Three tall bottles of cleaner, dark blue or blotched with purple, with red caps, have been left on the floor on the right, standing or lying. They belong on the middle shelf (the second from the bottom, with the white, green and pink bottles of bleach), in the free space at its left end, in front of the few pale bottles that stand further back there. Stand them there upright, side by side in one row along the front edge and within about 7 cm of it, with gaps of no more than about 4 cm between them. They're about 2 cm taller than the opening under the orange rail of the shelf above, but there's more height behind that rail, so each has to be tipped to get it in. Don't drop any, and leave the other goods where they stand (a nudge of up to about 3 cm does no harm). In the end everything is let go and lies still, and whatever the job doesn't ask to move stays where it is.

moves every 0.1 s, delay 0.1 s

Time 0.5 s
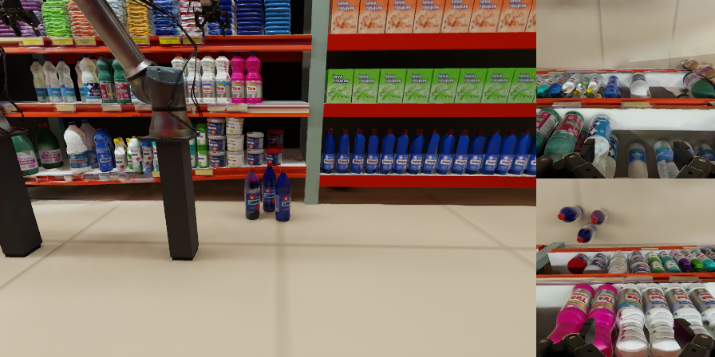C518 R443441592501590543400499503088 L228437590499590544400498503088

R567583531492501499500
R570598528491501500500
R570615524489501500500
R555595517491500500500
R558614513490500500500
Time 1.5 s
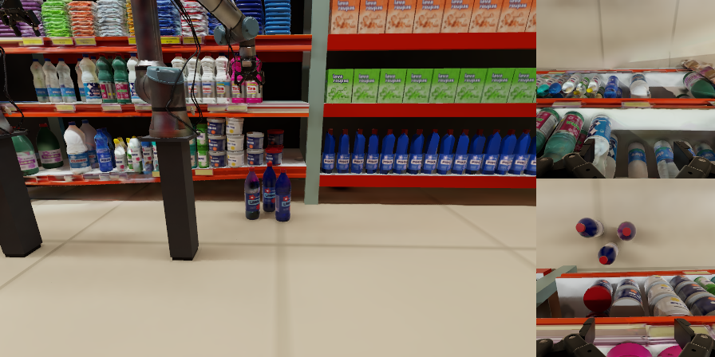C518 R480503606502597525400501504088 L228437590499590544400498503088

R519622478489500501500
R512627469489500501500
R507601473491500501500
R501607466491499501500
R494606461490499501500
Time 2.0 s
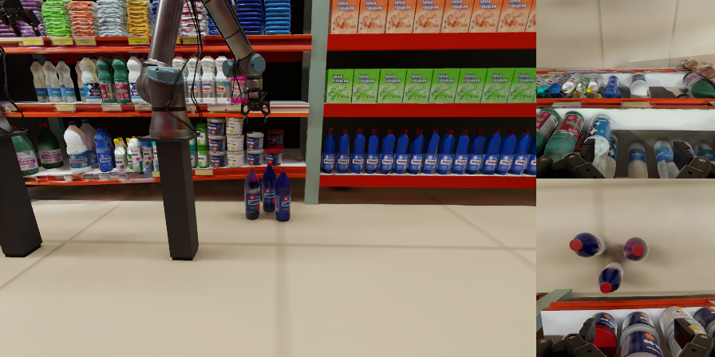C518 R486540599502599514400501504088 L228437590499590544400498503088

R488607456490499501500
R483602453490499501500
R481589455491499501500
R481571460492499501500
R485551469494499501500
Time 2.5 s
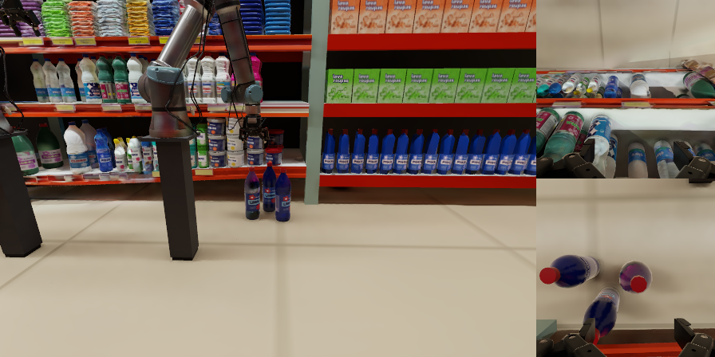C518 R483570587501600504400501503088 L228437590499590544400498503088

R489533479496499501500
R493519488
R496510493
R498505497
R499503498
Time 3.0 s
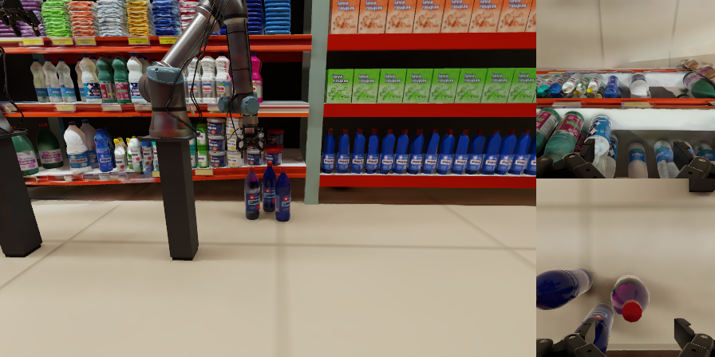C518 R480580581500600500400500502088 L228437590499590544400498503088

R500502499
hold
hold
hold
hold
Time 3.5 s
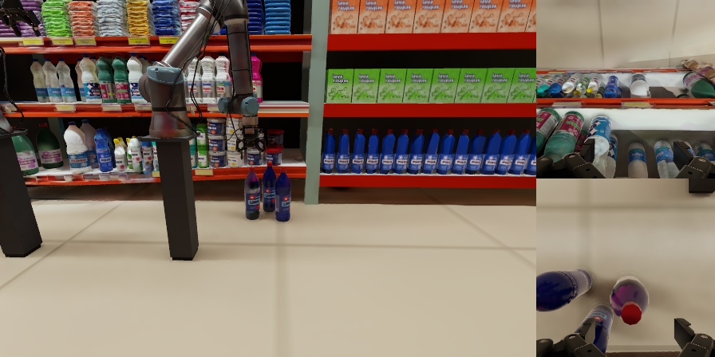C518 R480580581500600500400500502088 L228437590499590544400498503088

hold
R500504500500500500483
R500509500500501500483
R500514500500501500479
R500517500500501500479
R501519500500501500483
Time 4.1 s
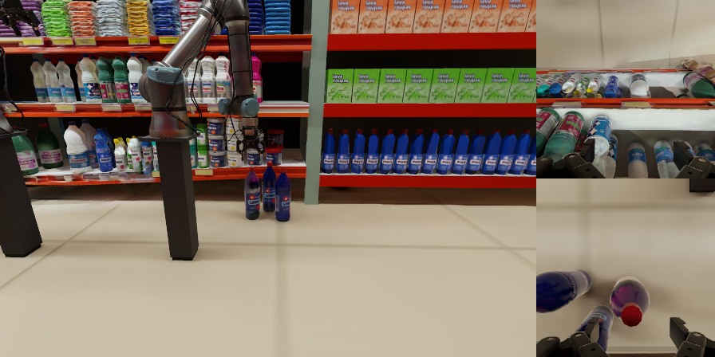C518 R480582581500600500400500502075 L228437590499590544400498503088

R501520500500500500493
R501520500500500500491
R500520500500500500493
R500520500500500500491
R500519500500500500493
